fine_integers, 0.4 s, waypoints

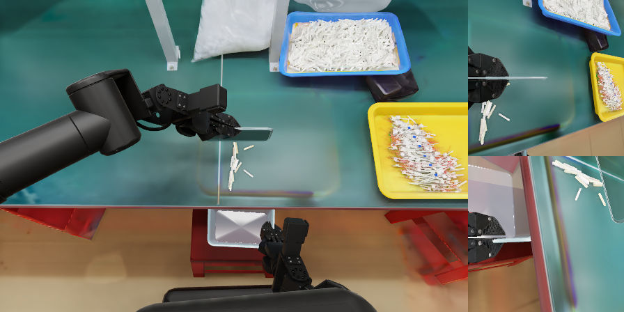R 282 -76 -65, 63 14 -76, -4 -98 -21, 5. L 488 18 107, 11 -65 -76, -99 0 -15, 5. Camera 148 2 847, 35 2 -94, 1 -100 -2
28152,-7636,-6488,-27835,1601,-9829,455,48751,1772,10744,18047,-19106,8152,482

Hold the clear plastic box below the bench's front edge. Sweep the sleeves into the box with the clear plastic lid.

28128,-7672,-6519,-27842,1604,-9846,0,46038,1908,10643,18096,-19046,8117,0
